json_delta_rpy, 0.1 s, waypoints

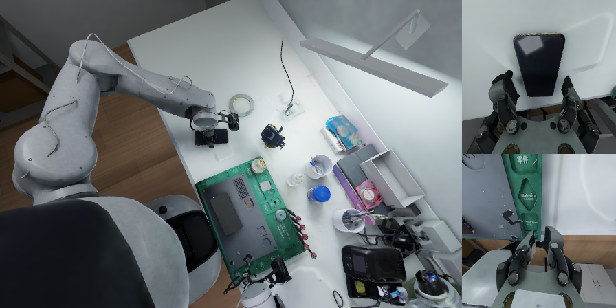R 217 -206 51, 0 5 -100, -6 -100 -5, 19. L 327 351 20, 0 0 -100, -35 -94 -1, 87. Camera 251 9 911, 13 25 -96, 89 -45 0

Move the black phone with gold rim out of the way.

{"right": {"position": {"x": 0.1, "y": 0.7, "z": -0.4}}, "left": {"position": {"x": -1.1, "y": 0.2, "z": -6.0}, "rotation": {"roll": 0.0, "pitch": 0.2, "yaw": -0.6}, "grip": 0.70}}
